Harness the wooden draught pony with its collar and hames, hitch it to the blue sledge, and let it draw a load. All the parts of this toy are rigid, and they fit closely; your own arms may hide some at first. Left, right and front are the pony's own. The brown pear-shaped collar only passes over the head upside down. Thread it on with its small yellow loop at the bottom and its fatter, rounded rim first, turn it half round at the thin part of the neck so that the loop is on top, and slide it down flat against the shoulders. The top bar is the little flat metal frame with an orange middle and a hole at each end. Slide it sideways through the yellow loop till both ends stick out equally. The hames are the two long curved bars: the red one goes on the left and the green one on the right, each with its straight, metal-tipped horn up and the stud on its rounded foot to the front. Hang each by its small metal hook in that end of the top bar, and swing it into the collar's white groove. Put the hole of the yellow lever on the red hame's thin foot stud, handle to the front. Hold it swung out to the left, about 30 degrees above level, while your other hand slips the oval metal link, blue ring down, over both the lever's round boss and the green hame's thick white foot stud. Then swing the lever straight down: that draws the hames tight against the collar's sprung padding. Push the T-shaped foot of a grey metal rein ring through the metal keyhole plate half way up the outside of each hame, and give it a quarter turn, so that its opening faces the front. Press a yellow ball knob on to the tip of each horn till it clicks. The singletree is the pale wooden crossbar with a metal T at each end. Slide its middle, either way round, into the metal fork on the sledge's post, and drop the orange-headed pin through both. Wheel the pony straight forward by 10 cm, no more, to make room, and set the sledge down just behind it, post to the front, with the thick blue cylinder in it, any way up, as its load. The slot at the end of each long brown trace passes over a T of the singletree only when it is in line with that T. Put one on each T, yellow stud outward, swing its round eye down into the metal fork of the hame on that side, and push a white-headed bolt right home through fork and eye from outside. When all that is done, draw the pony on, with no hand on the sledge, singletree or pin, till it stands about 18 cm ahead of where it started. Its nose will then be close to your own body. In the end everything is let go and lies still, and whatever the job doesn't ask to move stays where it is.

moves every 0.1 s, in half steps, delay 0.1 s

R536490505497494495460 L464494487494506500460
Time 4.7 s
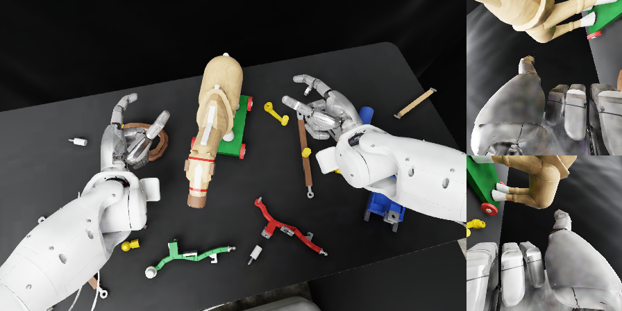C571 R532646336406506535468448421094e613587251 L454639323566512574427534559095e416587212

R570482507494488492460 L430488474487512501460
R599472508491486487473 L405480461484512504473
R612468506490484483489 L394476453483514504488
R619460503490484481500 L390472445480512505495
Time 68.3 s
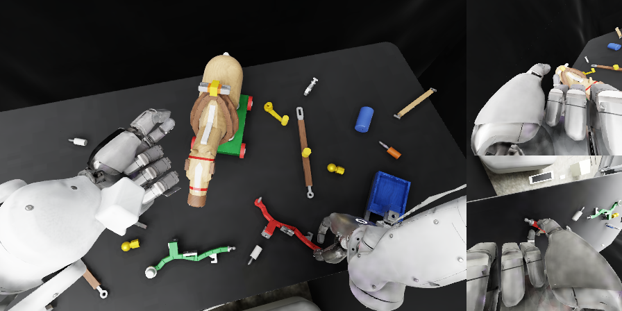C571 R550674261472591471455461420017e591555267 L473595296566499575496600505019e407536199

R496510493
R499506498e466492506
R498504500e461486507
R495500503502498500485
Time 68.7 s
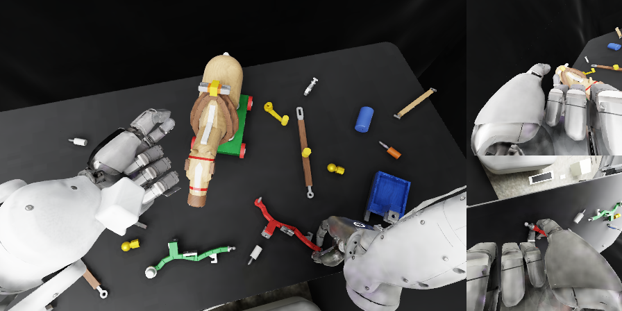C571 R550676259471591471455461420016e587556268 L473595296566499575496600505019e407536199

R500500500500498500485
R500500500500500500495
R498500500500500502495
R500500500500500500495
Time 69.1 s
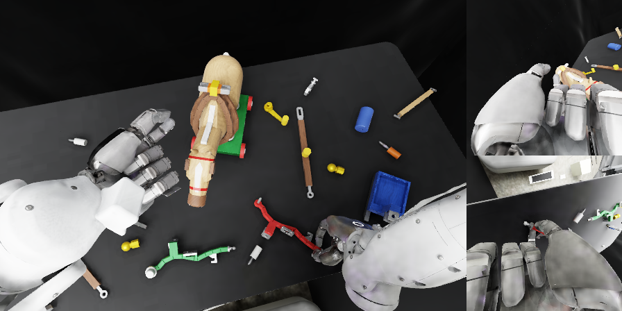C571 R549676260471591471455461419008e585555268 L473595296566499575496600505019e407536199

R500484500
R500468500
R501450502
R502438500e486426488
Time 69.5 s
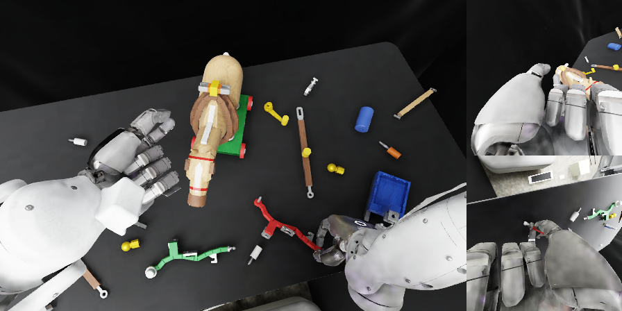C571 R549671260471591471456461419008e585551267 L473595296566499575496600505019e407536199

R501462502e479450493
R497490503
hold
hold
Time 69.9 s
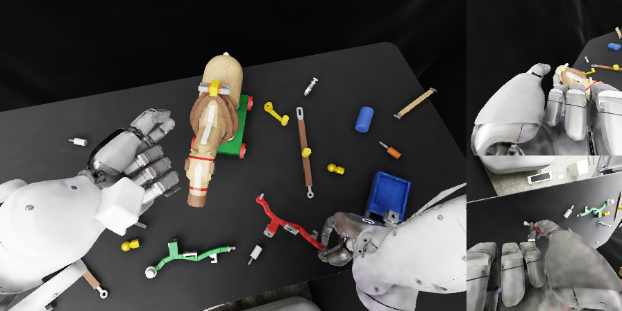C571 R550665260472592472455461419008e583542266 L473595296566499575496600505019e407536199

hold
R488486532508478500495
R477472566518458501495
R474462580523452498495
R474460578524450494495
R475456576525448492495e440448477
